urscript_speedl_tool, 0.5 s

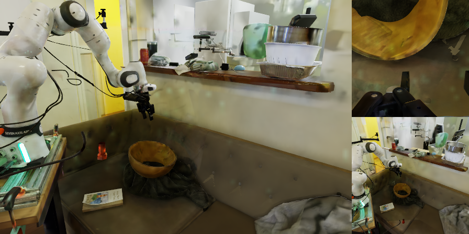R -169 435 1308, 18 98 4, -69 10 71, 61. Camera 780, 0 31 95, 100 0 0

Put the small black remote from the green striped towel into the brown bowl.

speedl(in_tool([-0.078, -0.078, -0.203, -0.05, -0.25, -0.02]), a=5)
rq_move(51)
